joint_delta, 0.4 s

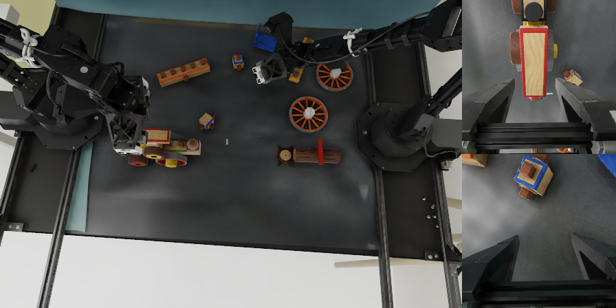R joints -25 8 40 2 4 25, 175 -79 46, 25 55 -80, 65 -70 -28, 55. L joints -20 -13 22 2 80 157, -91 187 209, 1 -3 -100, 100 5 1, 43. Camera -307 -14 811, 27 1 -96, 7 -100 1

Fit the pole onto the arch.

R394472390478849731499 L500500500500500500501
